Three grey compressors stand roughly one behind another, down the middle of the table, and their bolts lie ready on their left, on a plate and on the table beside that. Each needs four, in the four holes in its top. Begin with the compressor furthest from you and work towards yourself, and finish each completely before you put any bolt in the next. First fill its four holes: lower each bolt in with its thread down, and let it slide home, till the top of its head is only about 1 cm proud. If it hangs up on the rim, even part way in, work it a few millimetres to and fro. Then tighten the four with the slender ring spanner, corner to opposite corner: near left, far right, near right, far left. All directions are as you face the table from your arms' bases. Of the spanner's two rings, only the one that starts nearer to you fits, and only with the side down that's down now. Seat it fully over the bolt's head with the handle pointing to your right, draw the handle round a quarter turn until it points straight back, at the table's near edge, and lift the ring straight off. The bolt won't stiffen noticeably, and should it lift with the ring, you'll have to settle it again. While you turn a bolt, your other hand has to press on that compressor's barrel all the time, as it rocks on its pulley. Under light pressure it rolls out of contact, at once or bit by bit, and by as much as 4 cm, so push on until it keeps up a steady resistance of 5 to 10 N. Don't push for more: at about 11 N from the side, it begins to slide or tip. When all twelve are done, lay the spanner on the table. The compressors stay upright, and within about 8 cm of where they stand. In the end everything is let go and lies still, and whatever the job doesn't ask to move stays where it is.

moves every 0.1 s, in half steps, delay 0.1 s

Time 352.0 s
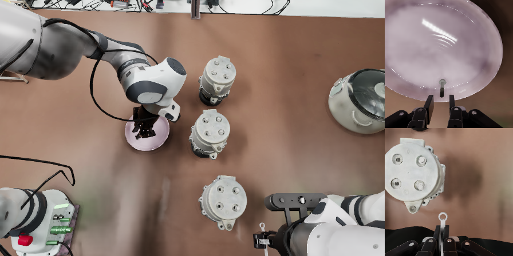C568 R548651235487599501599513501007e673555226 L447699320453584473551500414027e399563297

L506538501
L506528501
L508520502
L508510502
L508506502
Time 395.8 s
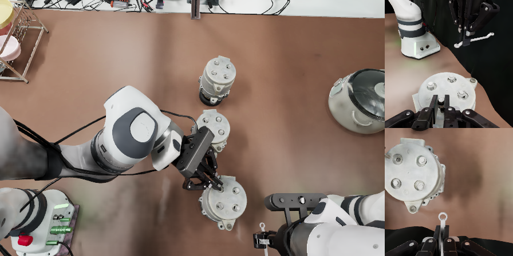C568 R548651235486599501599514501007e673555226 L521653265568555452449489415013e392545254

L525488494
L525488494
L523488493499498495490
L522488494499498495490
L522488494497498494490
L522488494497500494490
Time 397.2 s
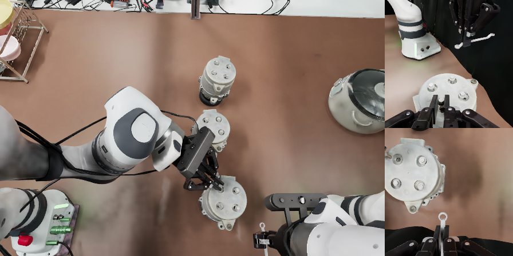C568 R548651235486599501599514501007e673555226 L522653265569555452449489415013e392546255

L514494496
L509498501
L502500504
L500500504
hold
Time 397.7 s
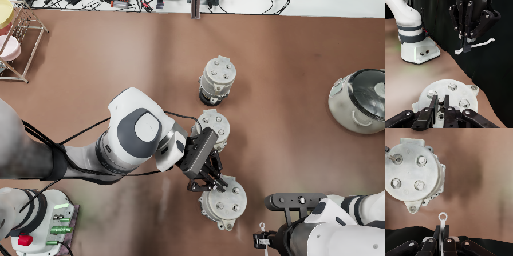C568 R548651235486599501599514501007e673555226 L524652264570553451449489415013e393546257

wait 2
L501502503
L502504504
L501508503
L502512501
L500512500
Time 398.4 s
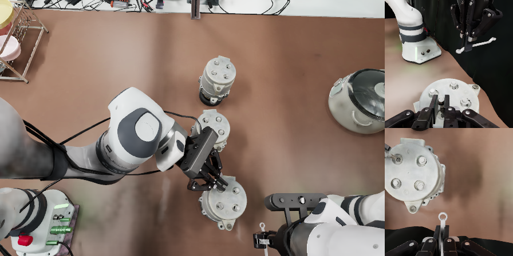C568 R548651235486599501599514501007e673555226 L524653265570553452449489415013e393546257

L500512500
L500512500
L500512500
L500514500
L500514500
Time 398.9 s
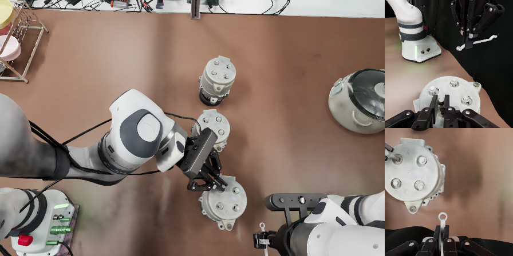C568 R548651235486599501599514501007e673555226 L524655265570553452449489415013e394546259

L498514499
L497516498
L497514498
L496514500
L496512500
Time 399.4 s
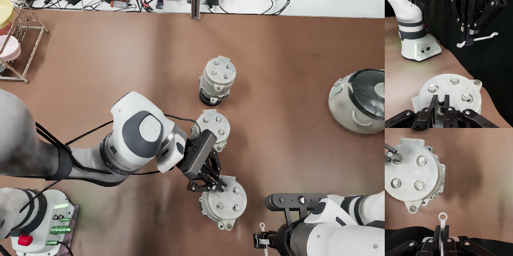C568 R548651235486599501599514501007e673555226 L524657264570553452449489415013e395547261

L496508500
L496506500
L497504501
L497504501
L497502501
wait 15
L498500499502498501514
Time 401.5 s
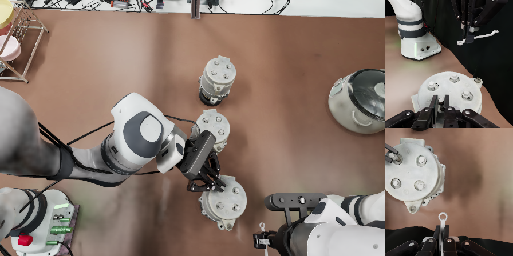C568 R548651235486599501599514501007e673555226 L524658264570553452449489415013e396547262

L498500499502500501514
L498500499502500501514
L499498497500500500506
L499498497
L499498497
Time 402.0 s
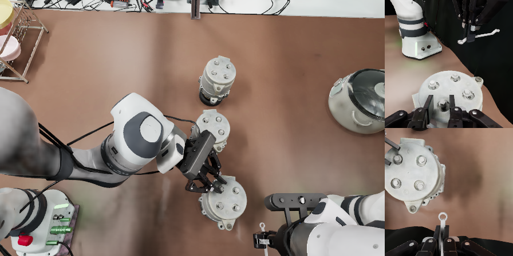C568 R548651235486599501599514501007e673555226 L523659265570553452450489414027e395547261

L500498496
L500496496
L500496496
L500496496
L500496496
L497488498
L492480502
L474458513
L456436523
L416444541502504497500
L379460556505506496500
L377534539508506495500
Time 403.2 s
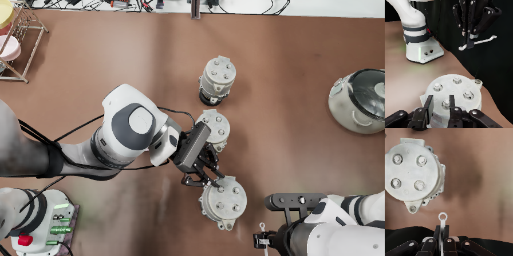C568 R548651235486599501599514501007e673555226 L519652269572551453449492414027e392546256

L390600517509508493500
L438630480506510494500
L482630459502510492500
L518598462500506493500
L539570465498504496500
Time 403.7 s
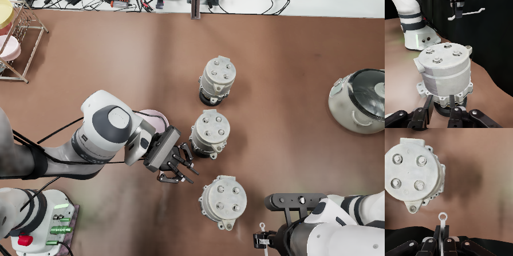C568 R548651235486599501599514501007e673555226 L504667272572552454447500415027e391545255

L544540473
L544520480
L538508487
L531504490
L523504493
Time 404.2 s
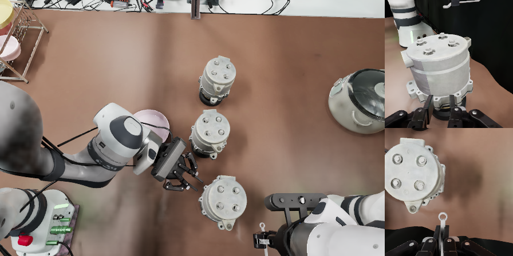C568 R548651235486599501599514501007e673555226 L508674268572551453446500416027e396548266

L519502495
L516502496
L515502495
L515502495
L515500495
L514500496
L514500496
L514500496
L514500496
L514500496
L514500496
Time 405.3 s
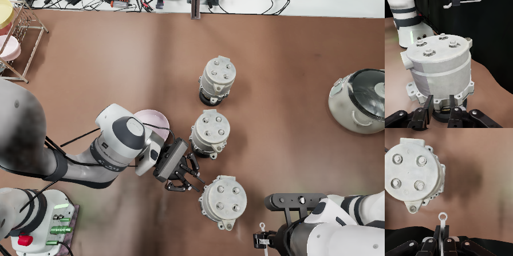C568 R548651235486599501599514501007e673555226 L509674267572551453446500416027e396548267

L510502499
L504502500
hold
hold
L502500501
